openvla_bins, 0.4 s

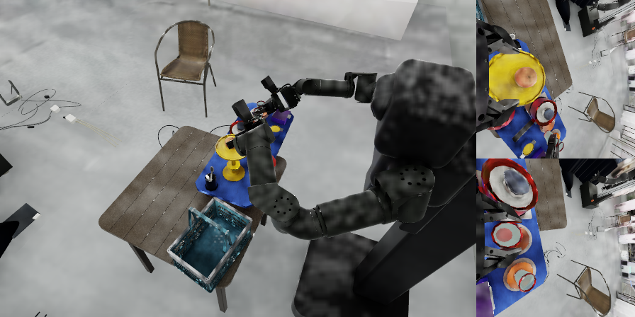R 98 -240 1446, -64 16 75, 56 -58 59, 48. L -5 -73 1150, -42 10 90, 78 -48 41, 82. Camera 1192, 0 -66 -75

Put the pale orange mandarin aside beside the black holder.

124 126 133 131 134 121 7 128 128 128 128 128 128 197
